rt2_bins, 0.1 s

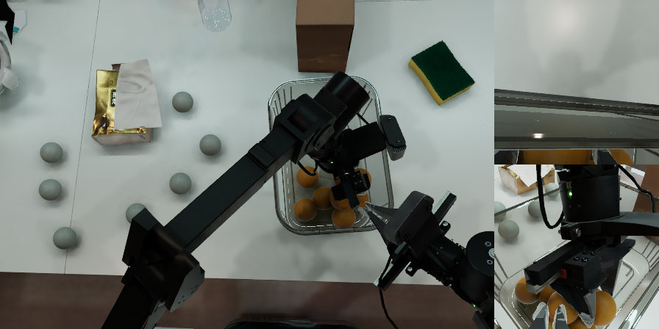R 268 -114 135, 60 71 -37, 77 -64 2, 6. L 338 -103 59, -17 -47 -87, -94 -19 29, 45. Camera 150 9 845, 25 9 -96, 3 -100 -8

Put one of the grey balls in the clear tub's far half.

0 128 128 128 128 128 128 238 128 128 128 128 128 128 117
